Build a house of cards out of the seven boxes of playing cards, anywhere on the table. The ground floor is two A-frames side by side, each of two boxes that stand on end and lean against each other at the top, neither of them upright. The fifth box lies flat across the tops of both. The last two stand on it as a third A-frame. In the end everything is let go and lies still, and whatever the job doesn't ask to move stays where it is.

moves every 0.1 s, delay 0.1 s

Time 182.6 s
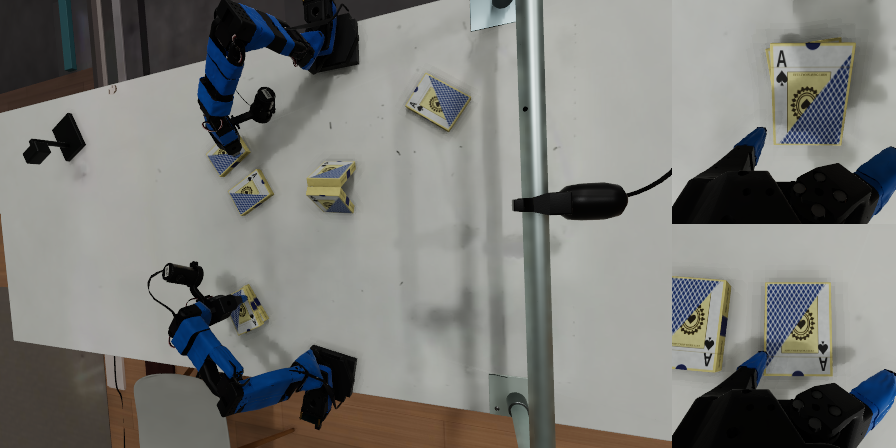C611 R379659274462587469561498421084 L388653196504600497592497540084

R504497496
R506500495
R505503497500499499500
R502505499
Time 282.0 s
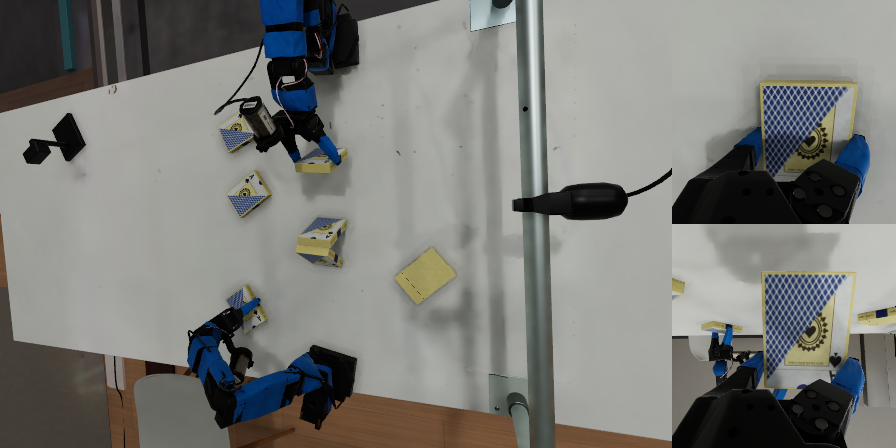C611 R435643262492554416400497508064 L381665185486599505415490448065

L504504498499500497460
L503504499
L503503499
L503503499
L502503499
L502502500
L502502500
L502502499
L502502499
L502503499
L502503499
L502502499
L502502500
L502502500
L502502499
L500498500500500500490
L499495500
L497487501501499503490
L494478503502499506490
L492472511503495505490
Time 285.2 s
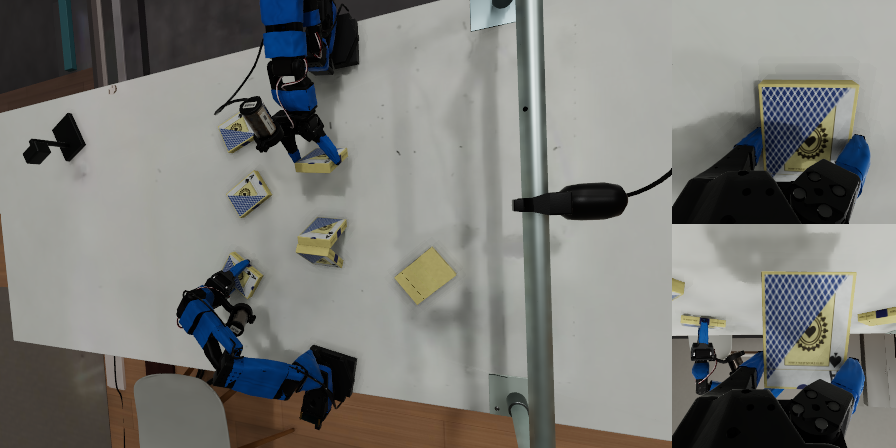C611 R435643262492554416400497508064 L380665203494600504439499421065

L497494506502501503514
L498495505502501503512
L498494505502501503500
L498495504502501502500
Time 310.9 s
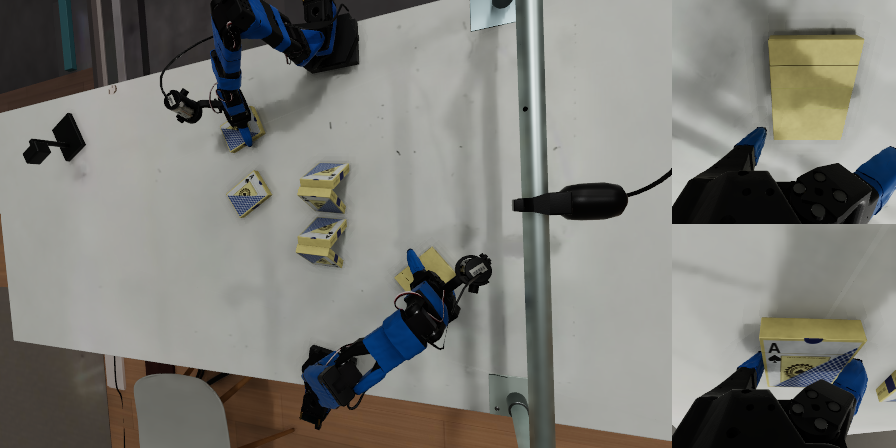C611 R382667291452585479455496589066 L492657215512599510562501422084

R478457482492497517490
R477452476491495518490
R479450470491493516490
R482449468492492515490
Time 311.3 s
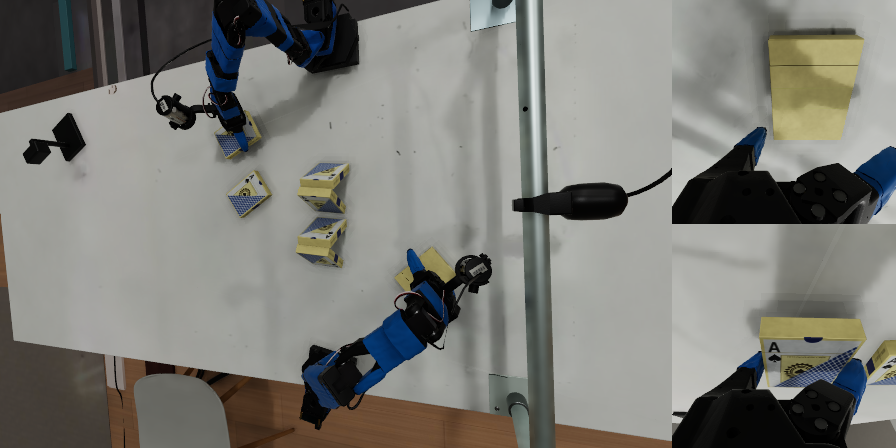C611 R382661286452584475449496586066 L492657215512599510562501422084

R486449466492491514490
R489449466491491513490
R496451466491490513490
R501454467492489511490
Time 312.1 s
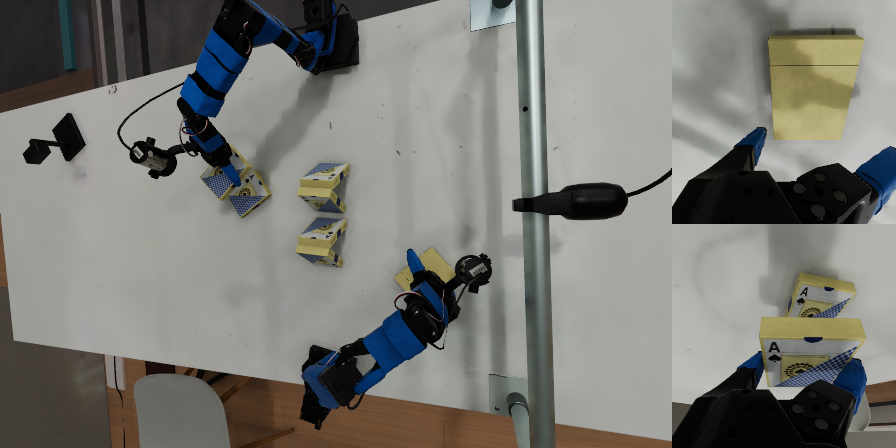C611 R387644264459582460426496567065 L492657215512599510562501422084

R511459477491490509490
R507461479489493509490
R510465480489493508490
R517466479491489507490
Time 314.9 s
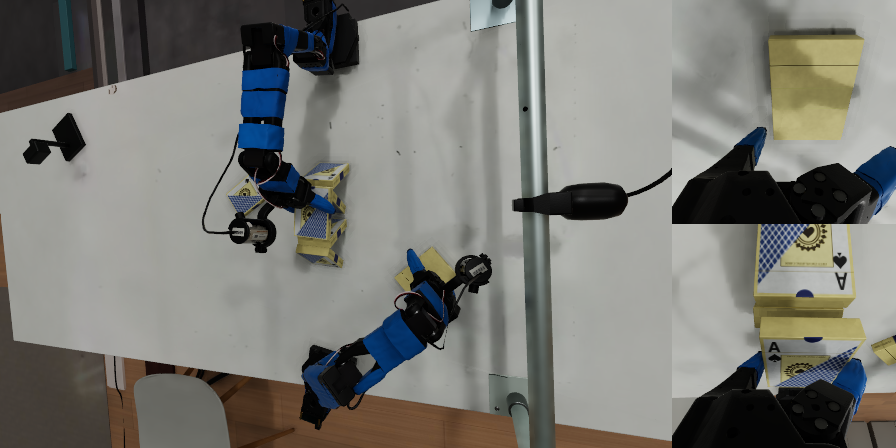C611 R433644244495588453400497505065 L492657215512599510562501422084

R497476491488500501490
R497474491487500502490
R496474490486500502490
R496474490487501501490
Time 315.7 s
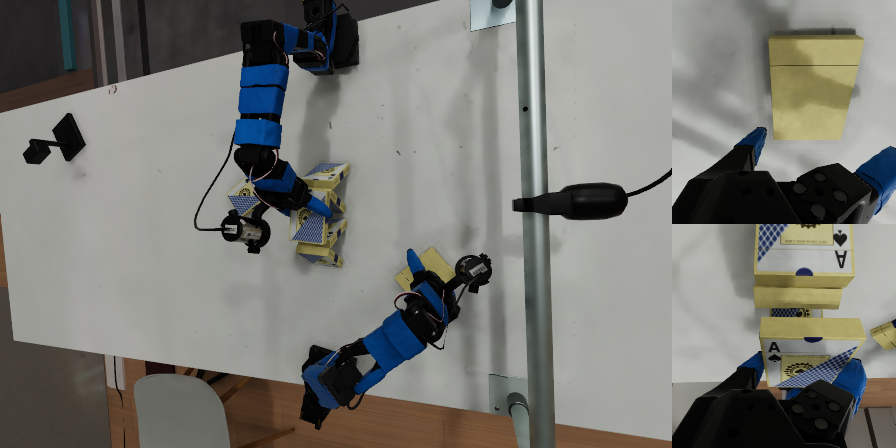C611 R433640242494585447400496505065 L492657215512599510562501422084

R499497499
R500498499
hold
hold
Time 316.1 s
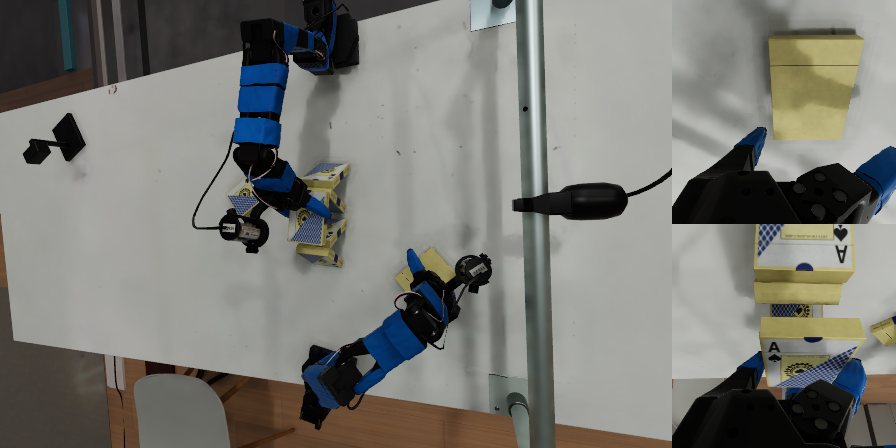C611 R433639242494584446400496505065 L492657215512599510562501422084

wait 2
R499501500500501500490
R498502499500502499490
R497504498500503499490
R496505498500504498490
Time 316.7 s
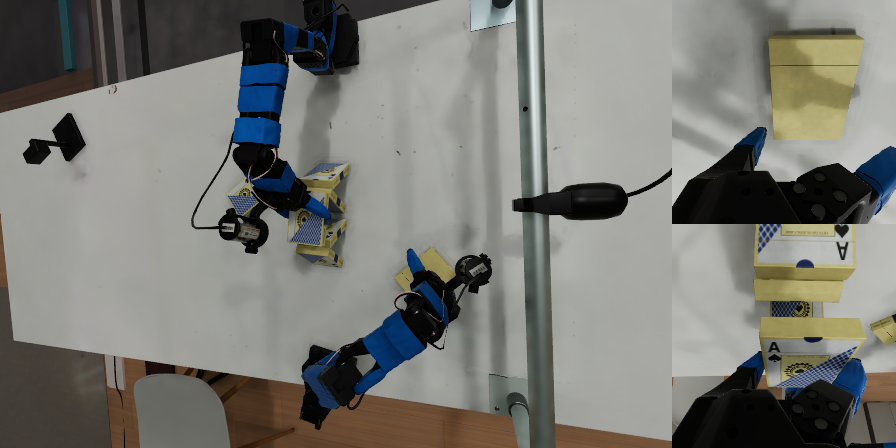C611 R433638241494583444400496505065 L492657215512599510562501422084

R496508499502504498490
R497510499503504498490
R498508500502503498490
R498506500502503499490
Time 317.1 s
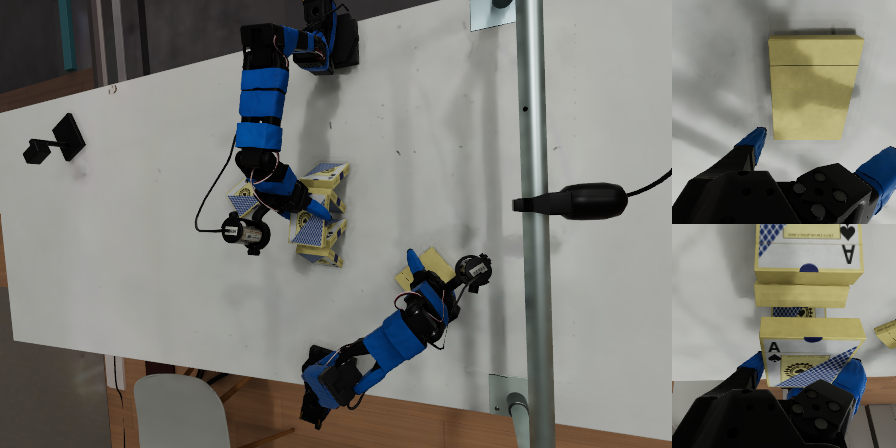C611 R432641241494584446400496505065 L492657215512599510562501422084

R498507501503503498490
R498508502503503498490
R498506501503502499490
R498505501502502499490
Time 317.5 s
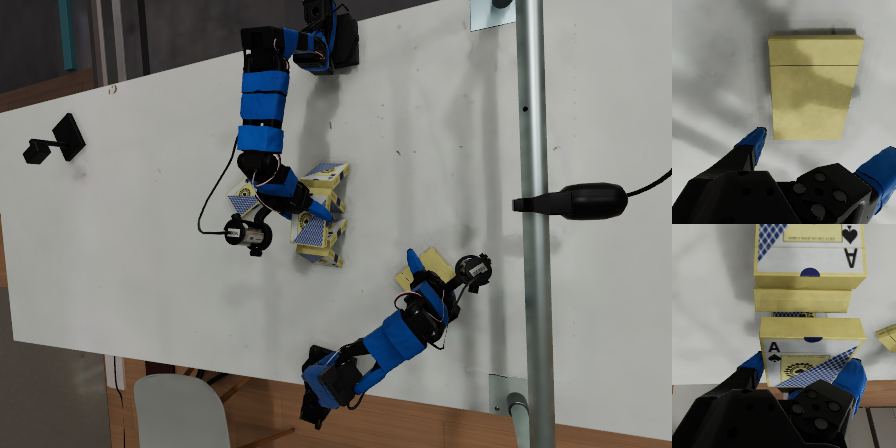C611 R432642240494585447400496506065 L492657215512599510562501422084

R498505501502503499490
R498503502502503499490
R499503502502502499490
R499503501
R499503501
R499503501
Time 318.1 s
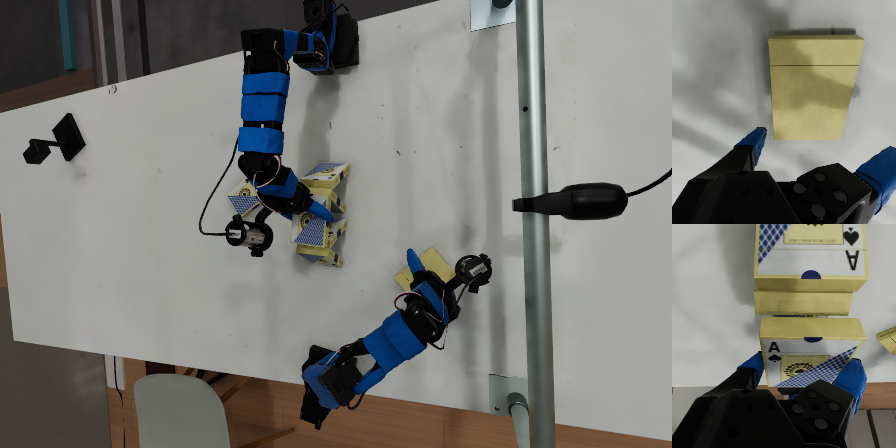C611 R432643240494585448400496506065 L492657215512599510562501422084

R499502501
hold
hold
hold
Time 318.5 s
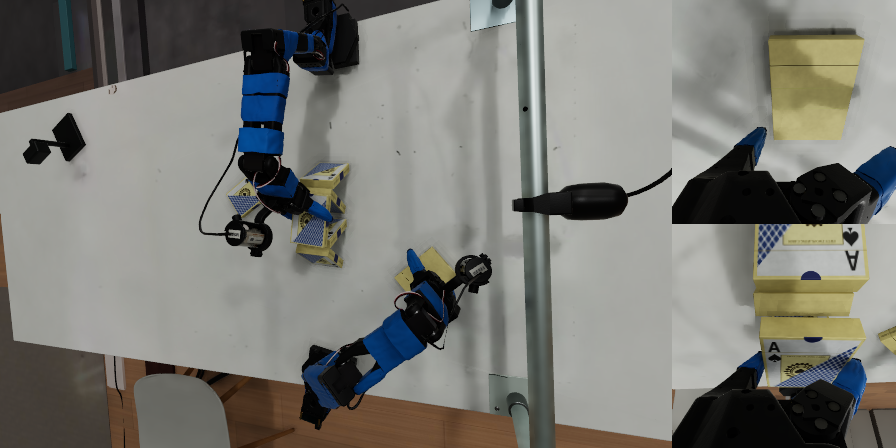C611 R432643241494585448400497507065 L492657215512599510562501422084

R500500500500501500514
R500500500500501500512
R500501501500500500510
hold
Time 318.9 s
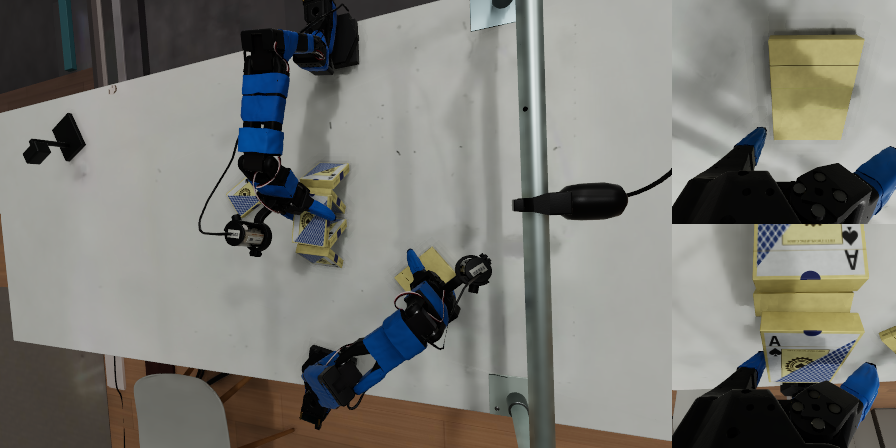C611 R432643241494585448400497508075 L492657215512599510562501422084

hold
hold
hold
R498500500500500500509
R497501500501501500509
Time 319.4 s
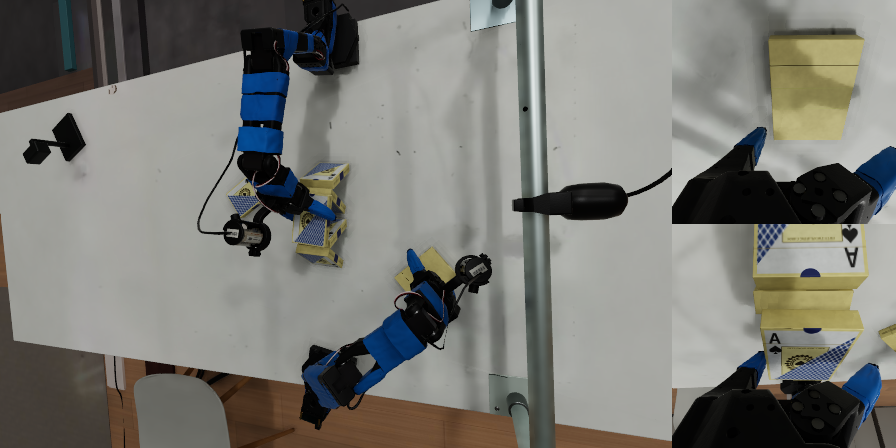C611 R432643240494585448400497508076 L492657215512599510562501422084

R496501500501502500507
R495500501
R495500501500502500500
R496500501
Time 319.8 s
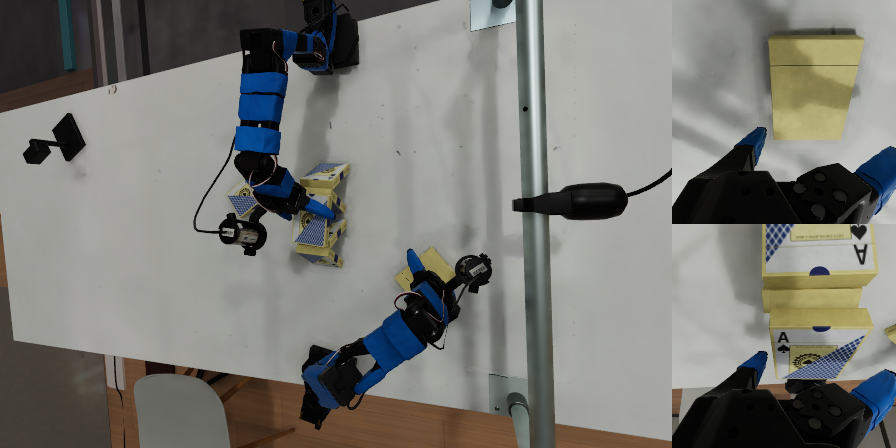C611 R430643240492585448401497510085 L492657215512599510562501422084

R498498501
R500495502
R501490505
R501483505
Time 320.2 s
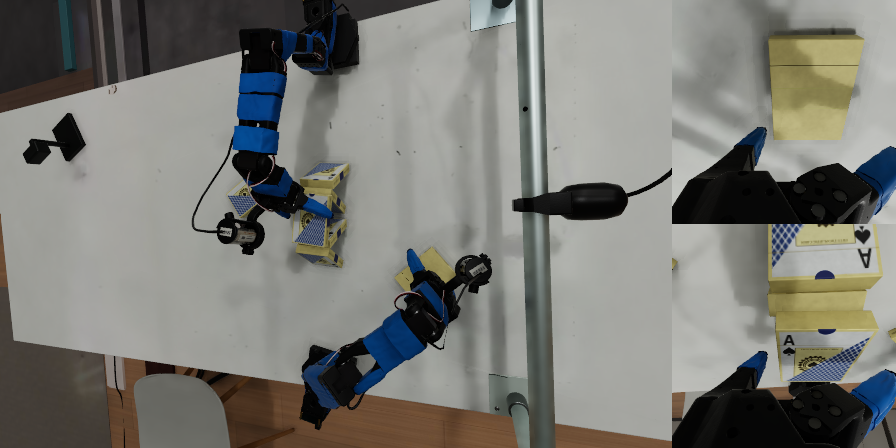C611 R429642242492586449401497511085 L492657215512599510562501422084

R497479504497501500500
R493480505496503501500
R482485505496507501500
R473489506497510501500
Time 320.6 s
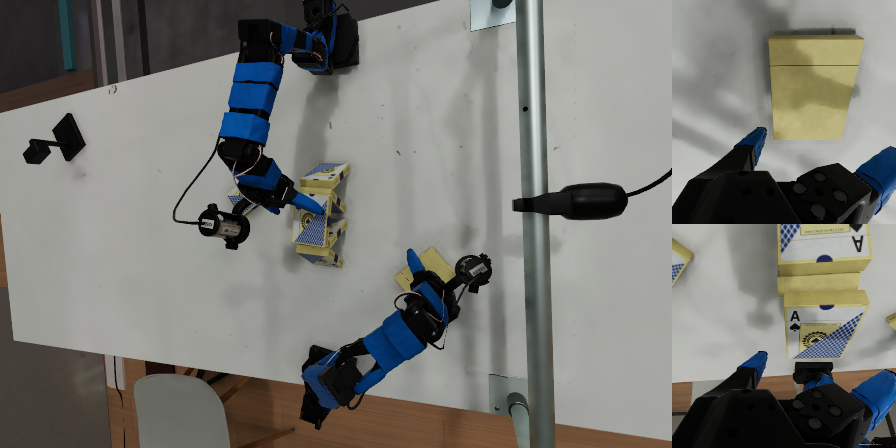C611 R427635243490584447401497515085 L492657215512599510562501422084

R463494509499515500500
R458497512499517500500
R461500512498522496500
R468500510497525492500
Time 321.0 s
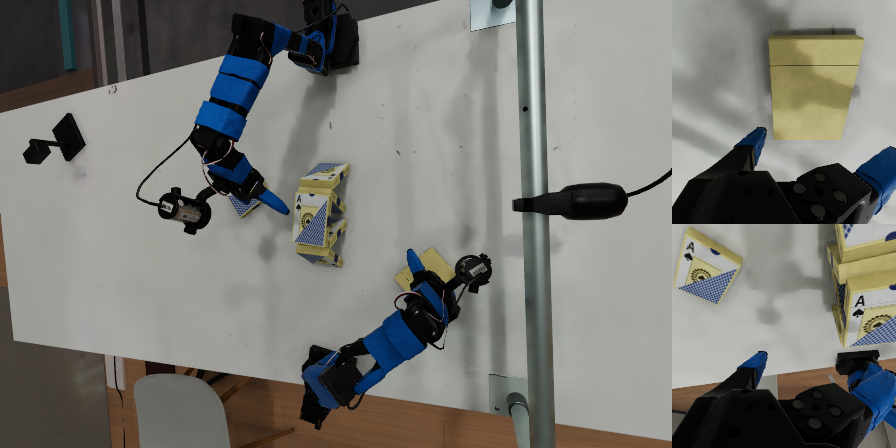C611 R412633247479583448407499537085 L492657215512599510562501422084

R479501504494531485500
R485503500492536480500
R490507497491538478500
R491506496490539477500
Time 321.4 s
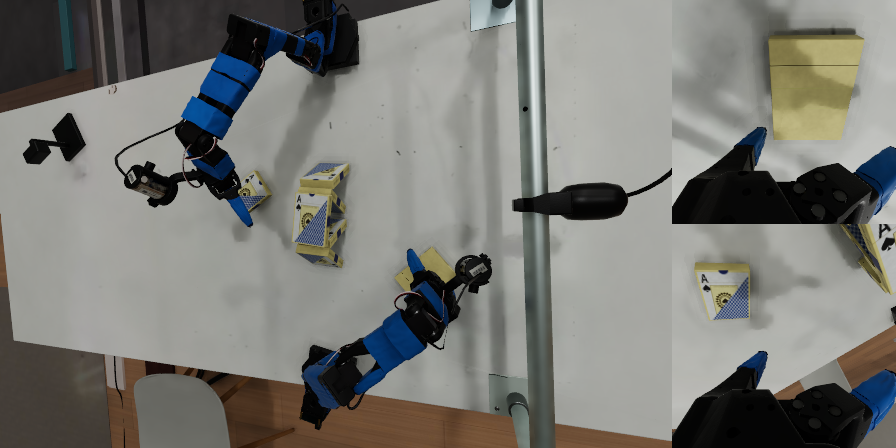C611 R404633248473583451438524574085 L492657215512599510562501422084

R492507496490540476500
R492506496490540476500
R491506497490540477500
R491507498490541477500
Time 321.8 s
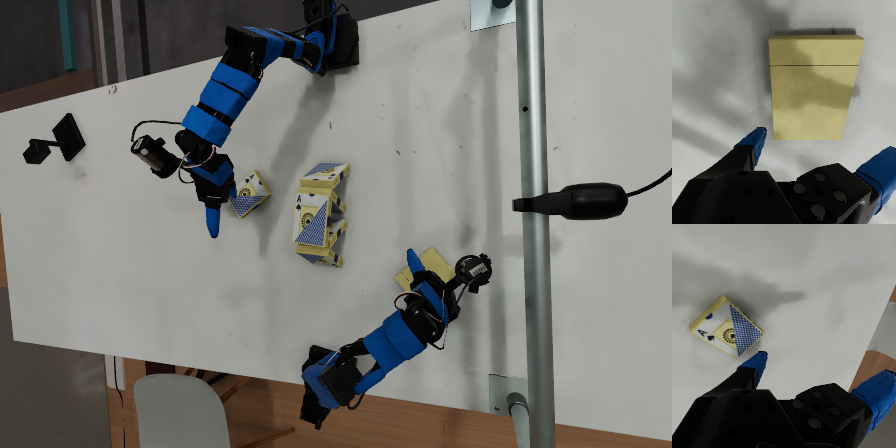C611 R401634245474584453503549587085 L492657215512599510562501422084

R492509498490540477500
R493511499491539478500
R493513500491538479500
R493515500491538479500
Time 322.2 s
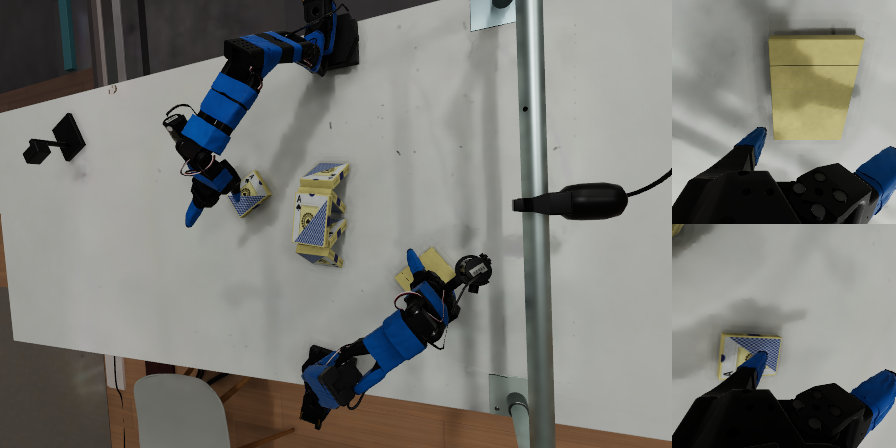C611 R397637244475586456566549557085 L492657215512599510562501422084

R493516500491538480500
R493516499491538481500
R494516500491538481500
R495517500491538481500
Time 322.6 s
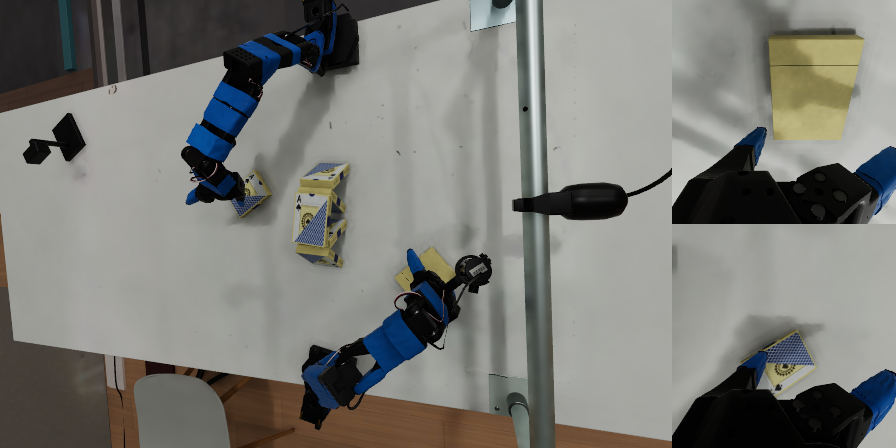C611 R393643244476588458596528503085 L492657215512599510562501422084

R495517500490538481500
R495517500491538482500
R496518500492536483500
R496518500492534484500
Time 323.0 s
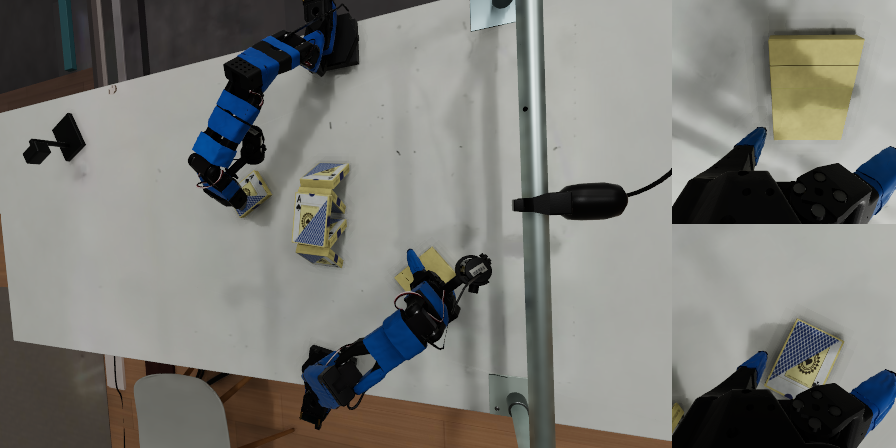C611 R390649244476588459585498447085 L492657215512599510562501422084

R497520500495525488500
R497519500497517491500
R498515500499509495500
R499511500501503498500
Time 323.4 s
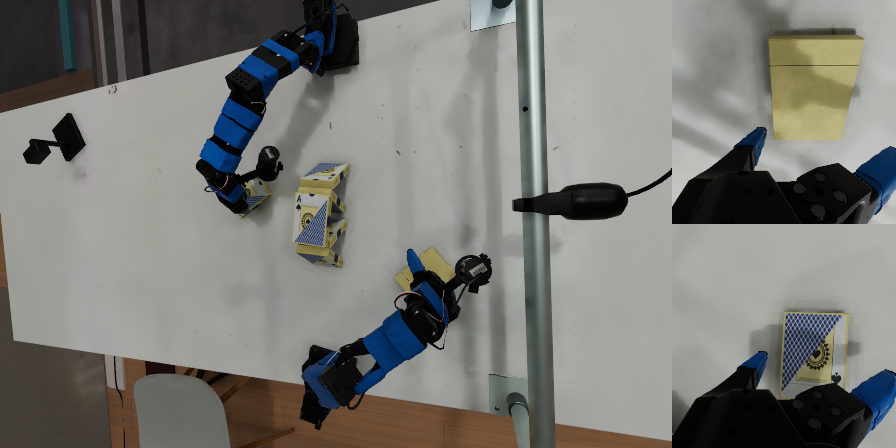C611 R389656245477589461561482423085 L492657215512599510562501422084

R499505500
R500503500
hold
hold
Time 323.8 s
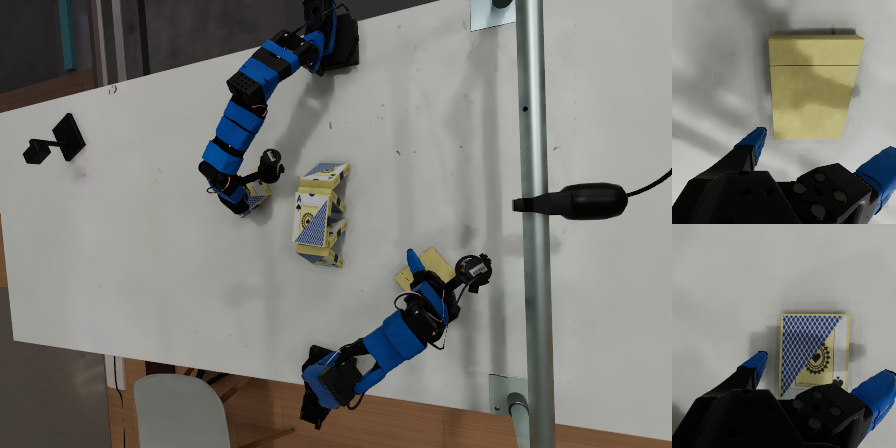C611 R388658244477589461560481422085 L492657215512599510562501422084

hold
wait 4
R500501500
R501502500
R502506500501500499500
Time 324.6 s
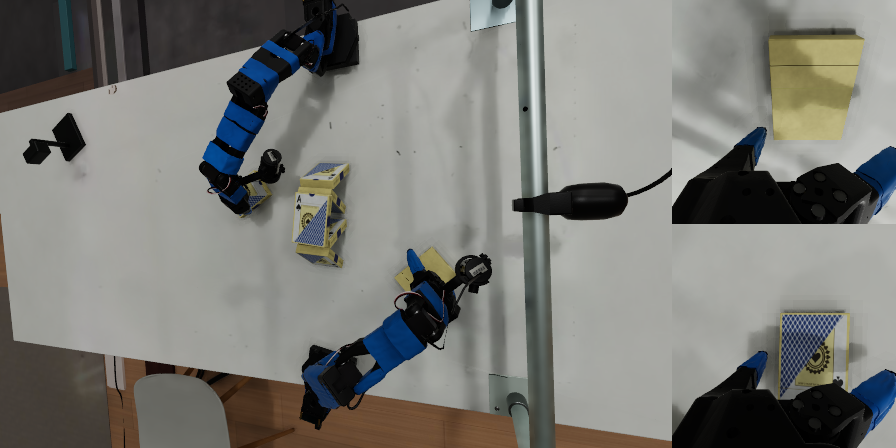C611 R388658244477589461559482422085 L492657215512599510562501422084

R502509501
R502510500502500499500
R503510501
R502508500
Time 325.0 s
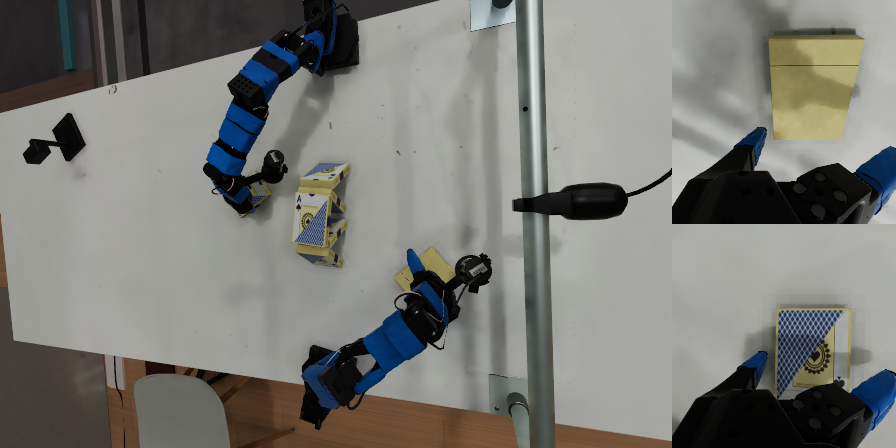C611 R388662245478590463559482421085 L492657215512599510562501422084

R502507501501499499500
R501507500
R501506500501499499500
R502506500
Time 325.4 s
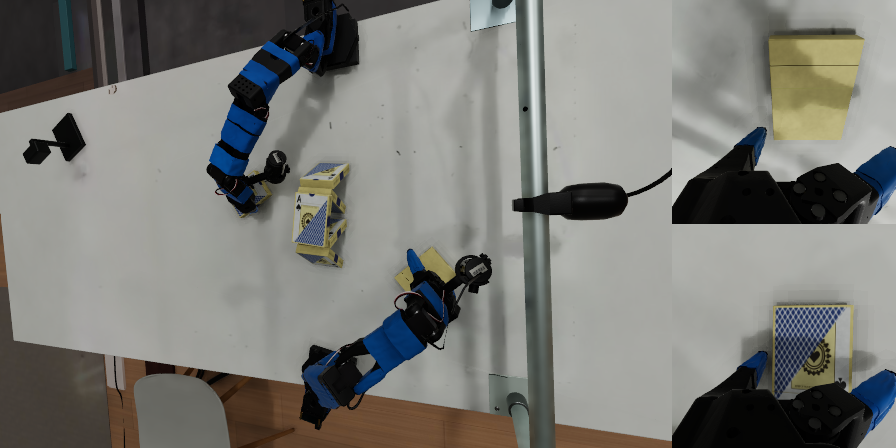C611 R389664245479591464558483421085 L492657215512599510562501422084

R501504500
hold
hold
R500500499500500500460
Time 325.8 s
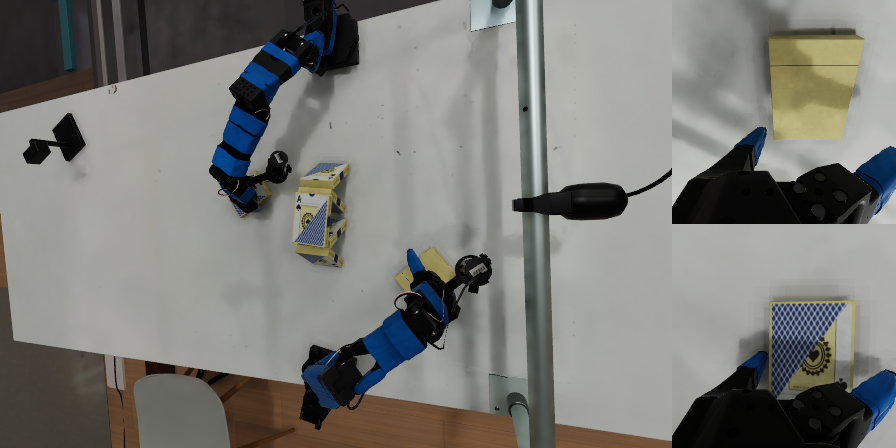C611 R389666246479592465558483420085 L492657215512599510562501422084

R501500500500500500460
R501501500500500500460
R502501499500499500460
R501500499500499500460
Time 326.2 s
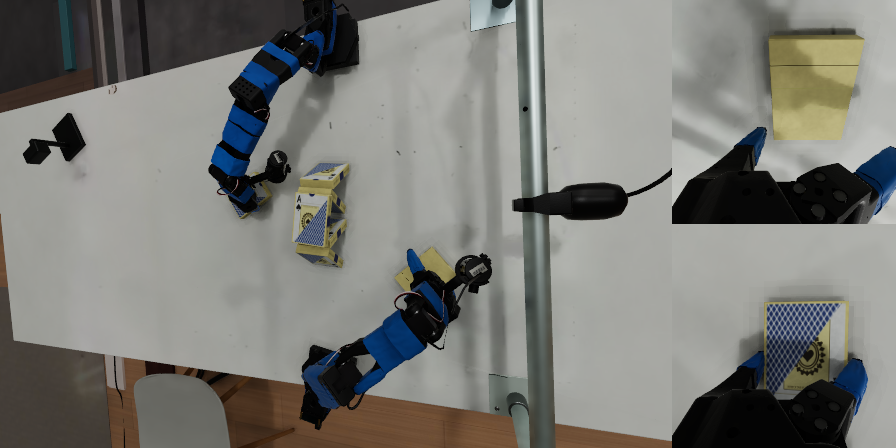C611 R388665246479591465558483420066 L492657215512599510562501422084

R502501499500499500460
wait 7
R499496499
R499493498498500501490
R497486495495500503490
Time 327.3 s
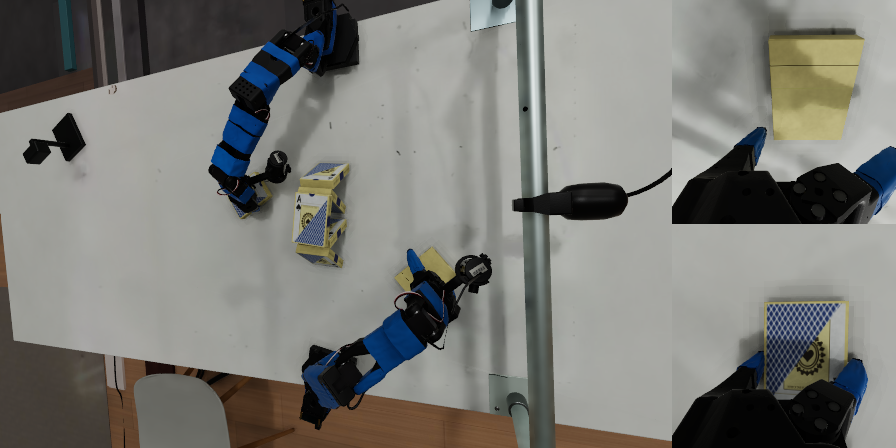C611 R389666246479591465558483420066 L492657215512599510562501422084

R495479495494500504490
R492473495492501505490
R490468496491501507490
R490472502492500507490
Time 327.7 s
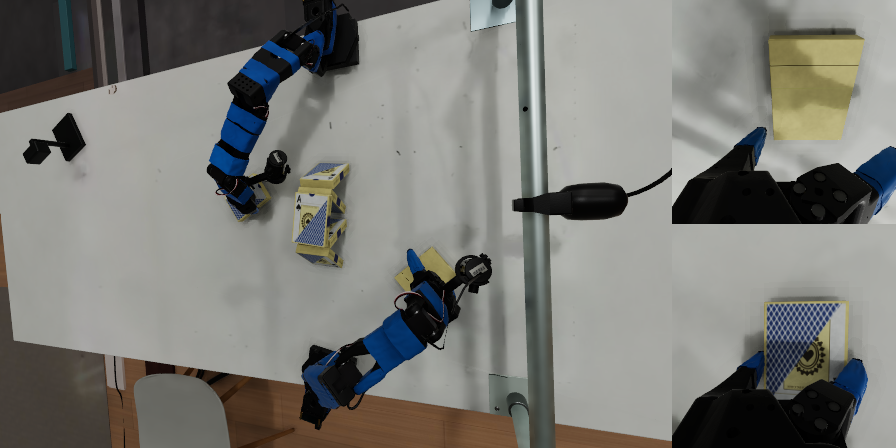C611 R389661244478590462560481422066 L492657215512599510562501422084

R490476507494499507490
R491477509495499507490
R490478510496499507490
R490483514497499507490
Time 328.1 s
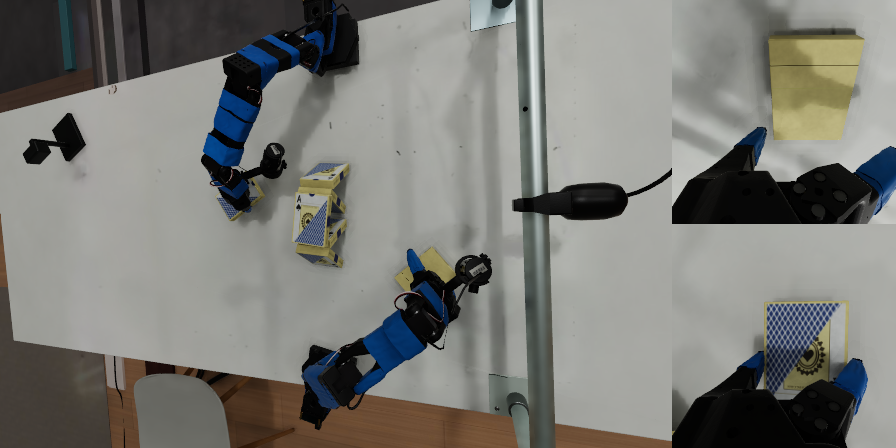C611 R389655246474586456562480424066 L492657215512599510562501422084

R492487515498499506490
R496496518501499504490
R498502520503498503490
R499508523505498502490
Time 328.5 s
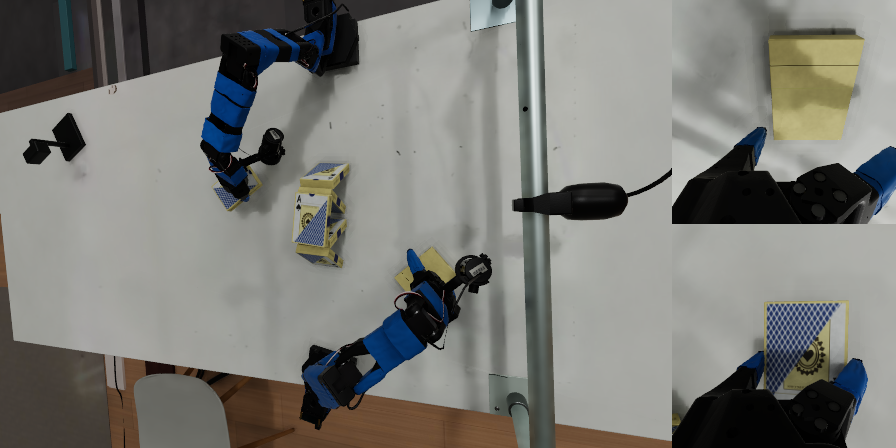C611 R390654252472586457565484426066 L492657215512599510562501422084

R499509523505499501490
R500509521504499501490
R499509518504499501490
R498508514504500500490
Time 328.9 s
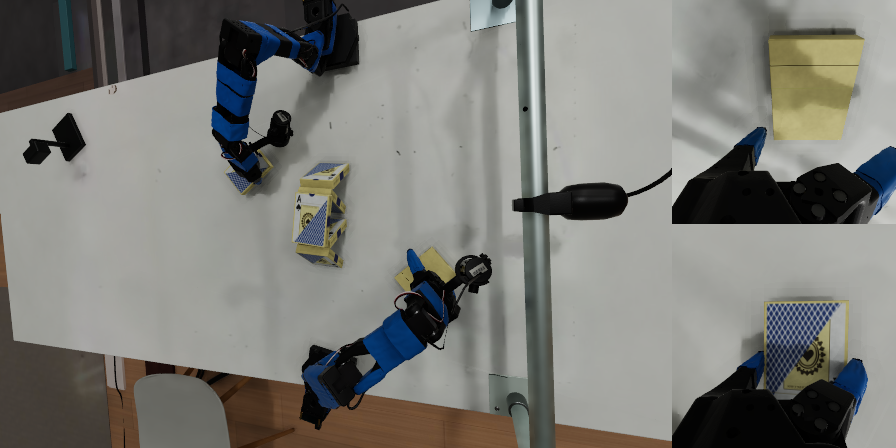C611 R393661261475590464568490427066 L492657215512599510562501422084

R496508510503501500490
R496507507502501500490
R496507507503500499490
R495504505
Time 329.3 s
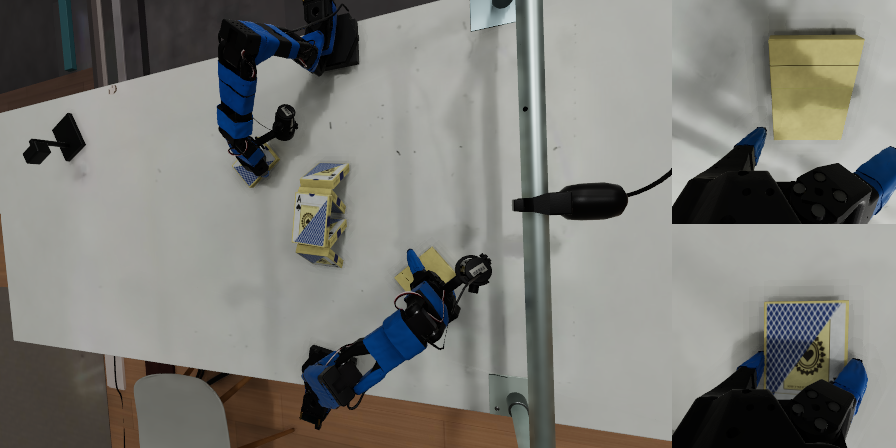C611 R394665264478592469568492427066 L492657215512599510562501422084

R495502504501501500490
R494501503
R494501503
R495500503501501500514
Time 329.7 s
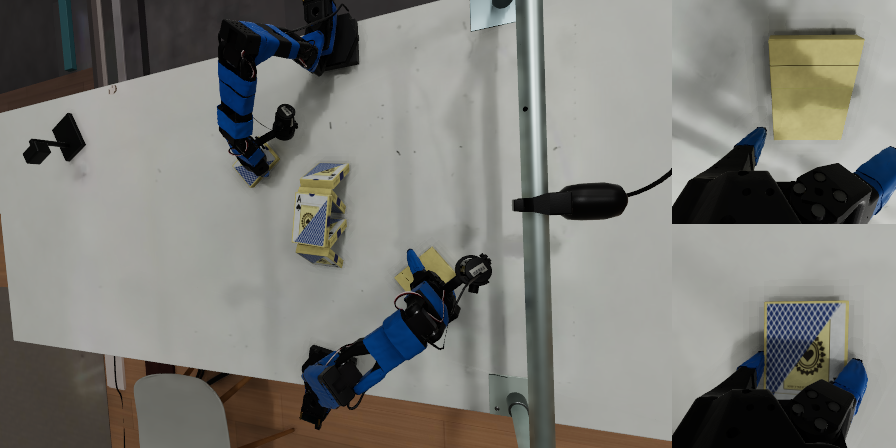C611 R394665264478592469568492427066 L492657215512599510562501422084

R494500503500501501513
R494500504501501501511
R496499503
R497499501
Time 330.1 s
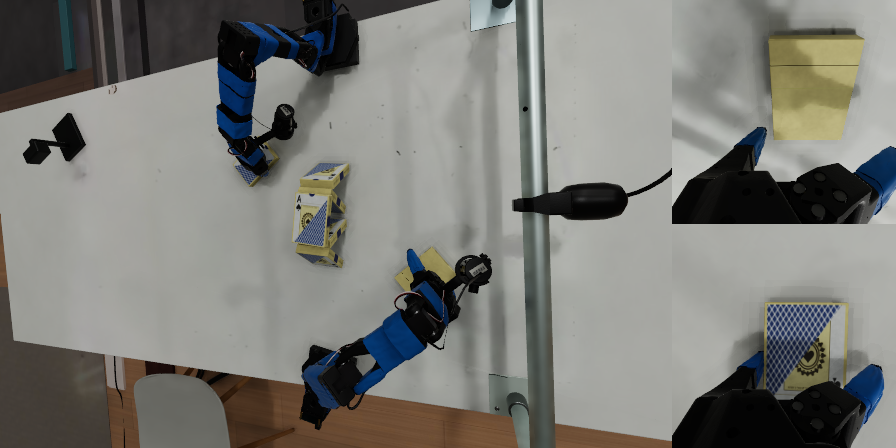C611 R393666264478592469568492427077 L492657215512599510562501422084

R498499500
hold
R500499499500499500508
R502499499500499500508
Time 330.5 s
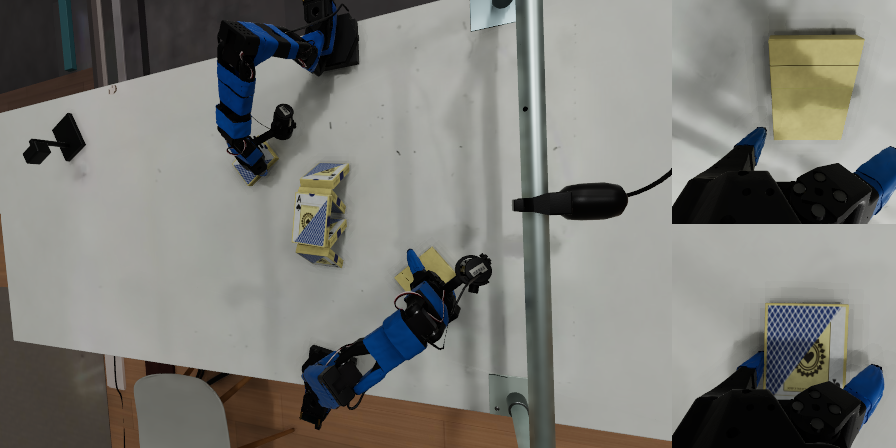C611 R393666265477592469568492427078 L492657215512599510562501422084

R504498499502498499505
R507497498504498497500
R510498500507498494500
R509498501508499494500
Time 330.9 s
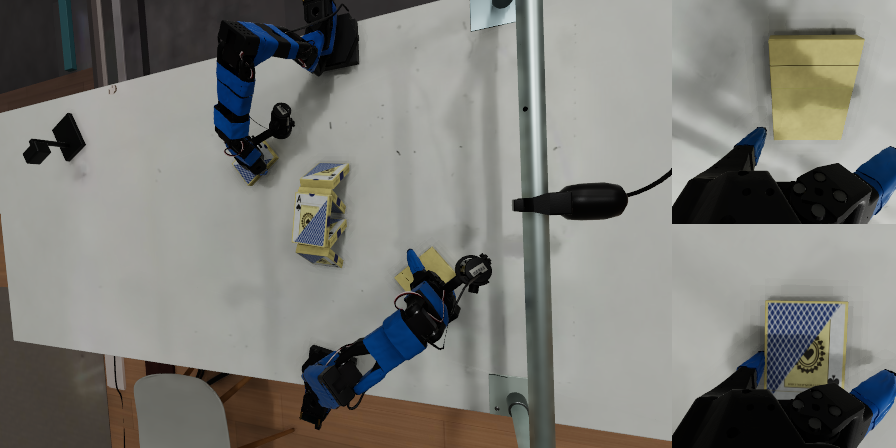C611 R393665265480594473568493427085 L492657215512599510562501422084

R508499500506499495500
R508499501506499495500
R509499502509499493500
R507499501507500494500
